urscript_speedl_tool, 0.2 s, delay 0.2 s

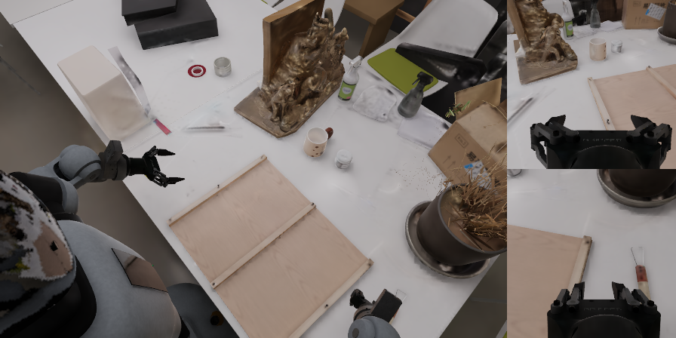R 327 955 149, 30 86 42, 79 2 -61, 43. L -241 859 535, 75 56 35, 41 3 -91, 102. Camera 1054, 0 85 52, 100 0 0

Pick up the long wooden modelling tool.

speedl(in_tool([-0.047, 0.143, 0.059, 0.05, -0.40, -0.01]), a=5) # right
rq_move(150) # right
speedl(in_tool([0.000, 0.000, 0.000, 0.00, 0.00, 0.00]), a=5) # left
rq_move(0) # left
